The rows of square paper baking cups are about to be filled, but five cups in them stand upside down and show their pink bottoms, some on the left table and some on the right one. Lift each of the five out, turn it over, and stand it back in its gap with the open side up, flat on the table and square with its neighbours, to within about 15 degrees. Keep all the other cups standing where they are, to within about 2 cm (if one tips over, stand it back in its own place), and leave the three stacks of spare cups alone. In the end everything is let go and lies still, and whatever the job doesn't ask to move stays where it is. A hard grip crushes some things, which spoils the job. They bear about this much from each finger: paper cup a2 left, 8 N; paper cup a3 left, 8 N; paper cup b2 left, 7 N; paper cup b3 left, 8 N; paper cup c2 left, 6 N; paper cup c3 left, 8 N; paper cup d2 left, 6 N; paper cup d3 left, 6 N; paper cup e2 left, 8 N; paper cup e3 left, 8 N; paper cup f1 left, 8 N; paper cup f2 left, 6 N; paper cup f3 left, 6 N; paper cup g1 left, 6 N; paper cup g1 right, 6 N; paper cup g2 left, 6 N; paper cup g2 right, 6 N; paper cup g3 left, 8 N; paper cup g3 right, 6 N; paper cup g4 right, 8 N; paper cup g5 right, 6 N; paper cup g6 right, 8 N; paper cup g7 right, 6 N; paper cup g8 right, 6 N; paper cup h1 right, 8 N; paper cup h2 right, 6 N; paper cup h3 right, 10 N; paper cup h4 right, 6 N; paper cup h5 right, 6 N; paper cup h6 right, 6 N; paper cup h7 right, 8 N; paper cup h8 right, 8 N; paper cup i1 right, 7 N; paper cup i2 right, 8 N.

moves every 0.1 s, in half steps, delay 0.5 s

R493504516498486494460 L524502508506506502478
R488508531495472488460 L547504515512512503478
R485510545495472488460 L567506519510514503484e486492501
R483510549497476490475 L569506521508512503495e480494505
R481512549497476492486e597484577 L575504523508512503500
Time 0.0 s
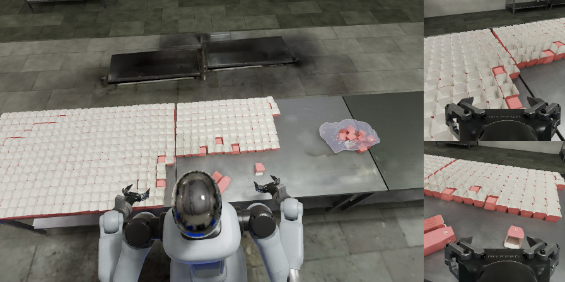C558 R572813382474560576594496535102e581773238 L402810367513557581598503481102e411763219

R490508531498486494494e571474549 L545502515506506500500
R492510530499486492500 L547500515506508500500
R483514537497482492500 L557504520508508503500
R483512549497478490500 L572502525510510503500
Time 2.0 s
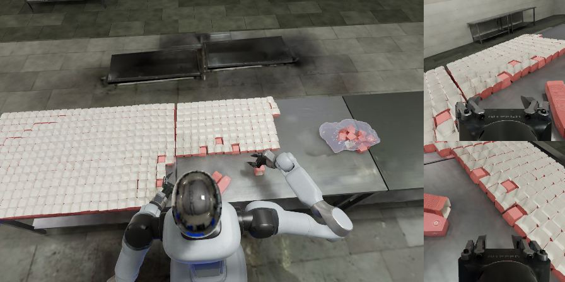C558 R557823418454578543548482586048e629755303 L456814385535537586587520455080e405780233

R488506535498488496500 L541508515504506502500
R488506533498488496500 L541508517504506502500
R487514539497482492500 L556506526508508503500
R481516549497480492500 L570508529508510503500
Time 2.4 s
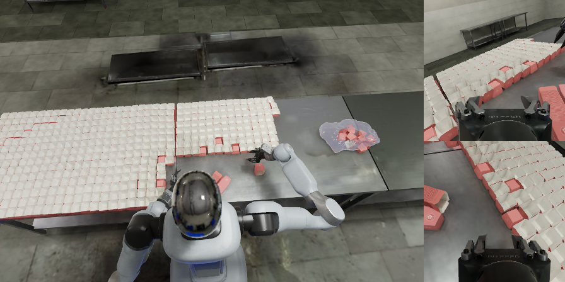C558 R555826425453581535536482591048e625760315 L467815389540534585584524451080e406786239

R490508533498488496500 L541508517504506500500
R490512531498488496500 L539508519506506500500
R489518539497482492500 L552510528508508503500
R481518545497480492500 L562510530508510503500
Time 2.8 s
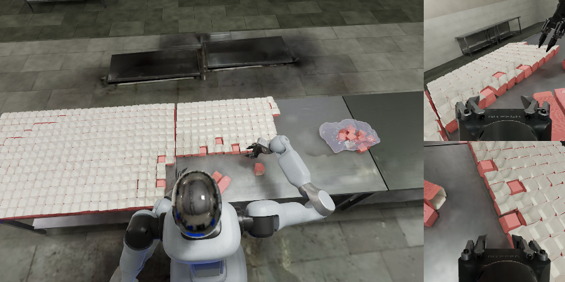C558 R552828432454584528524482595048e620764327 L477817393544530585581528448080e408792246

R490510531498488494500 L541508519504506502500e497518540
R495514522498492496500 L531510516504506502500e494514536
R497518518498490496500e486482535 L529510520504506502500
R493518516496490496500e488480535 L527510520504506502500
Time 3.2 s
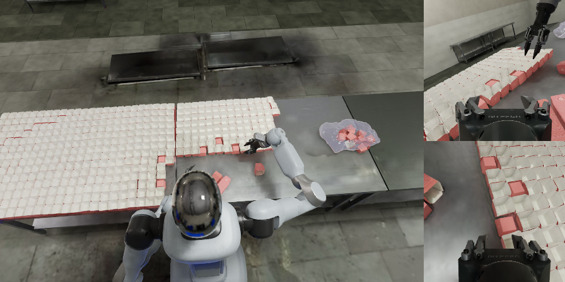C558 R550831439455587521512482598048e614767338 L487818398548527583578531445080e410797254

R499514516498492496500 L523506516
R497512512498494496500 L519506513502502500500
R499510508498496496500 L515504509502502500500e490504523
R498506506500496498500 L511504509e484502523
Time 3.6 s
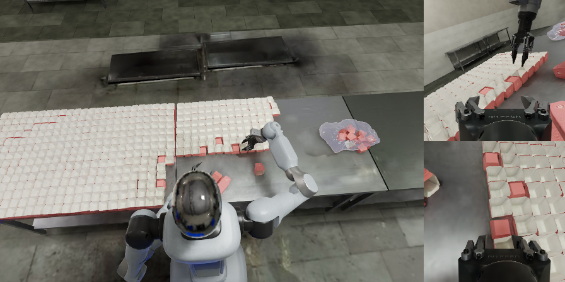C558 R548833444456588517504483598048e609767346 L494819401551525582575534443080e411801260

R498506506500496498500e499482514 L509504509502502502500
R500508506498496498500e499480516 L510504507
R503506508 L510504507502502502500
R502506506500496498500 L510502507
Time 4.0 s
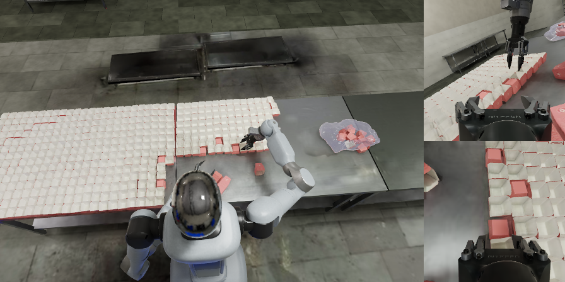C558 R547836446458590513498484599048e606764352 L499820405553523581574535442080e413803266

R498504502 L506502504
L504502502e489500511
Re504490504 Le487498509
Re504490504
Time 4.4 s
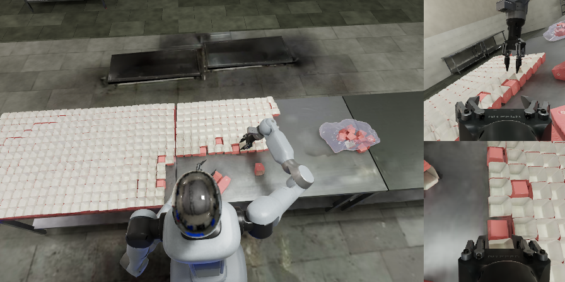C558 R547837448458590512495485599048e605763354 L501821406554523581572537441080e411804269

hold
hold
hold
hold
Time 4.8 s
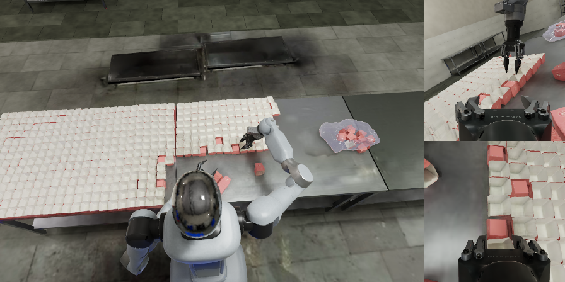C558 R546838448458590511494485599048e605762355 L502820407554523581572537441080e411804270

hold
R484512503
R470524504
R464536502
R470542498498498500500
R486542497
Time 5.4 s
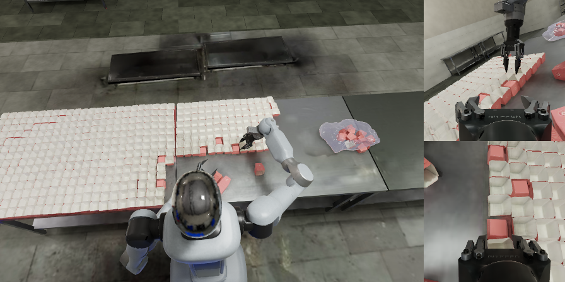C558 R547838448459590511493485599048e605761356 L502821407554523581572537441080e410804271

R494538496
R500528496
R498518496
R498508498500498500490e500492504
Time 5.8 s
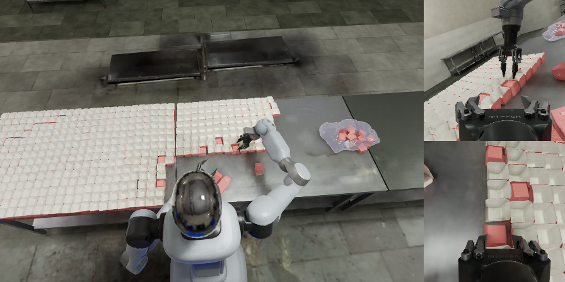C558 R541843449458590511493484599048e602763357 L502821407554523581572537441080e410804271

R498506498500498500490e502492504
R502502498500500500493
hold
hold
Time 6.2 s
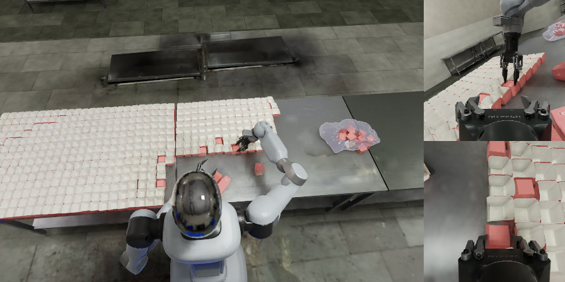C558 R541848449458590511493485599048e600765358 L502821407554523581572537441080e410804271

hold
R496492500498500500507
R494484500
R492464503500498500500
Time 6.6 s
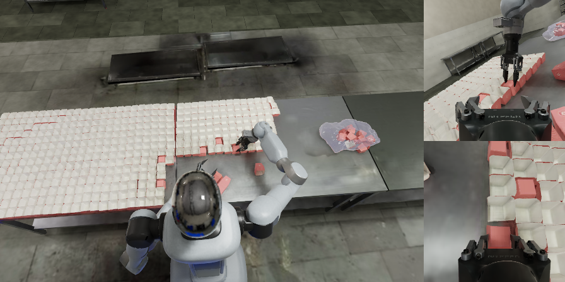C558 R541849449458590511492485599042e600764358 L502821407554523581572537441080e410804271

R490452503
R496436504
R498428502
R485426489499512508500
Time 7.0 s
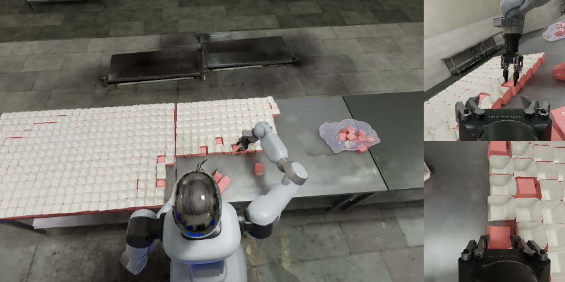C558 R541848449458590510493485599042e600764358 L502821407554523581572537441080e410804271

R468432472497526518500
R461452453495528520500
R458468445495526518500e542504445
R465480458497518512500e531502460
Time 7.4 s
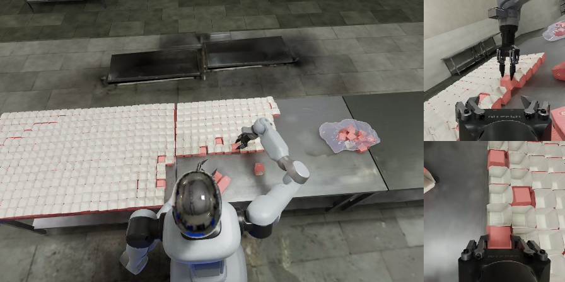C558 R539837449459590510492486599042e603761357 L502821407554523581572537441080e410804271

R467486456497518510500
R457484451495524516500
R465488454497518512500
R465490454497518512500
